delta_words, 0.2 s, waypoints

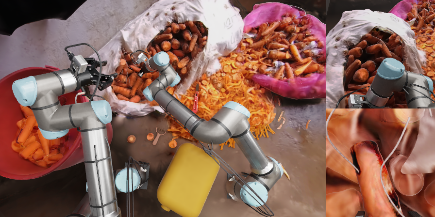R -153 1129 555, -47 86 19, 56 12 82, 47. L -215 677 341, 56 63 54, 65 8 -76, 62. Camera 1226, -1 97 26, 100 1 0

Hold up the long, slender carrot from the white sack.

R up 5 away 4 tipaway 0 close 38 L left 15 up 14 away 3 tipnear 4 ccw 6 tipright 9 open 1
